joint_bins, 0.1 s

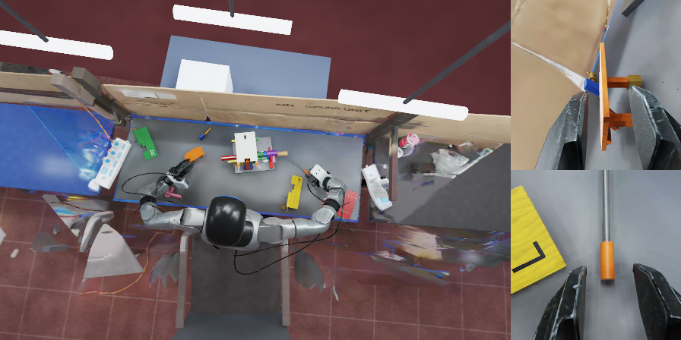R joints -30 -71 52 45 52 -23 65, 266 -289 21, 35 60 -72, 87 -50 1, 29. L joints 10 65 -9 36 24 -74 19, 226 245 56, 78 -61 -14, -41 -33 -85, 25. Camera 55 -72 1270, 15 2 -99, 15 -99 0

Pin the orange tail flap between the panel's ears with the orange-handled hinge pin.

128 129 128 128 127 128 127 93 128 128 128 127 128 129 128 82
